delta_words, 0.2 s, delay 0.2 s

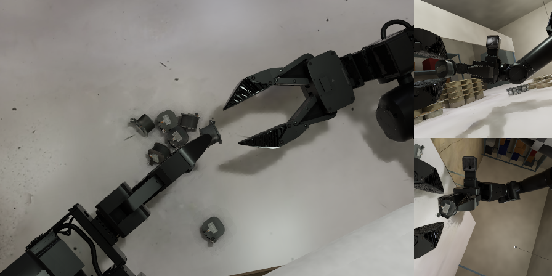R 41 667 241, -90 0 -44, -41 -34 84, 47. L -7 669 216, 75 -8 65, -13 96 27, 30. Camera 827, 0 95 31, 100 0 0

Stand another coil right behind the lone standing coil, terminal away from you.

R left 16 up 2 near 6 tipaway 2 open 1 L right 0 tipaway 0 close 10
